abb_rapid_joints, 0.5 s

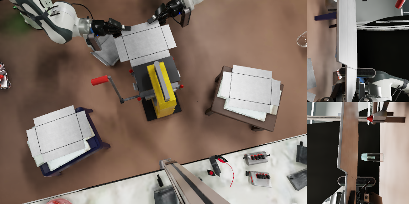R joints 16 13 28 -153 148 105 -90, 315 -37 209, 28 96 3, 3 2 -100, 3. L joints -25 6 -20 -161 -155 103 88, 306 75 207, 37 -93 0, -2 -1 100, 24. Camera 872 -43 1078, -20 5 -98, 23 97 0
T_ROB_R: MoveAbsJ [15.5,12.8,27.6,-153.2,148.1,104.8,-90.3], vmax, fine, tool0;
T_ROB_R: g_MoveTo 3.2;
T_ROB_L: MoveAbsJ [-24.7,5.9,-20.2,-161.2,-155.3,103.0,87.6], vmax, fine, tool0;
T_ROB_L: g_MoveTo 23.8;

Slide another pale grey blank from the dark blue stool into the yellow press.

T_ROB_R: MoveAbsJ [15.5,12.4,27.6,-153.3,147.9,104.9,-90.1], vmax, fine, tool0;
T_ROB_R: g_MoveTo 0.1;
T_ROB_L: MoveAbsJ [-24.7,5.4,-20.2,-161.5,-155.1,103.0,87.4], vmax, fine, tool0;
T_ROB_L: g_MoveTo 24.0;
